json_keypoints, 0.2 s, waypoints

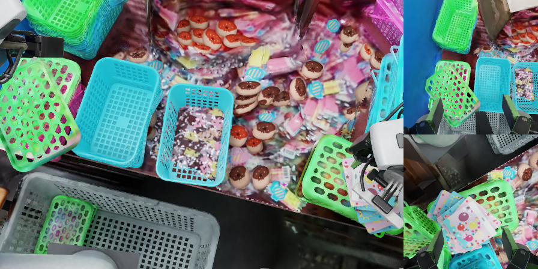R 246 -296 205, -10 6 -99, 58 82 -1, 88. L 350 292 389, 47 1 -88, 0 -100 -1, 88. Camera 68 -4 954, 29 3 -96, 12 -99 0
{"right": {"points": [257.7, -302.6, 324.2, 214.9, -339.6, 205.5, 276.7, -251.6, 204.4]}, "left": {"points": [293.5, 291.0, 494.9, 350.2, 238.6, 388.5, 350.3, 346.1, 389.9]}}

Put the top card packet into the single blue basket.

{"right": {"points": [254.6, -305.5, 308.5, 225.4, -350.9, 188.6, 263.3, -250.2, 189.5]}}
